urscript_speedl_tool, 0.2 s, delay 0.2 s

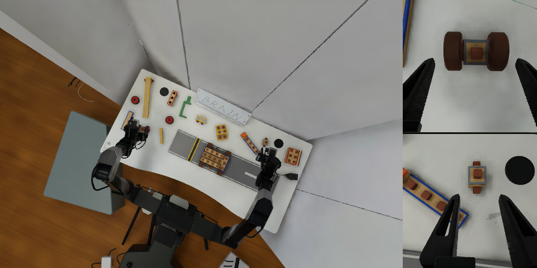R 380 1324 43, 23 68 69, 95 -1 -30, 46. L -365 1357 163, 9 87 49, 99 -1 -15, 91. Camera 1430, 0 99 11, 100 0 0

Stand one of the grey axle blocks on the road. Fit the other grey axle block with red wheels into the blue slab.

speedl(in_tool([-0.002, -0.001, 0.042, 0.01, -0.01, -0.05]), a=5) # right
rq_move(135) # right
speedl(in_tool([0.003, -0.004, -0.003, 0.00, 0.00, -0.02]), a=5) # left
rq_move(19) # left
